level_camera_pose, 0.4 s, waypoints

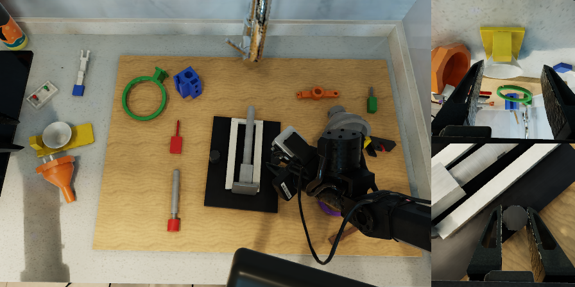R 124 664 210, -47 71 52, 74 0 68, 20. L -406 642 266, 47 87 16, -28 -2 96, 49. Camera 706, 0 93 36, 100 0 0
R531666302453571552574500568020 L398661316547587516472498596049

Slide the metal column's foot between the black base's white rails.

R531666302453571552574500568006 L403668317549586516473498596048
